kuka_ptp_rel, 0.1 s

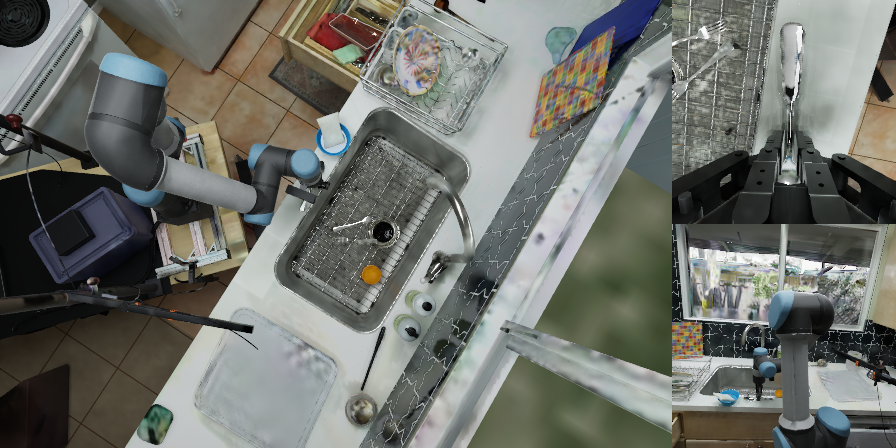R joints -207 -73 127 -144 -90 101, 467 -84 267, 0 0 -100, -79 61 -1, 11. Camera 474 -352 1576, 3 9 -100, 96 -26 0

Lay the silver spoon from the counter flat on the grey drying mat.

GRIP(0.0)
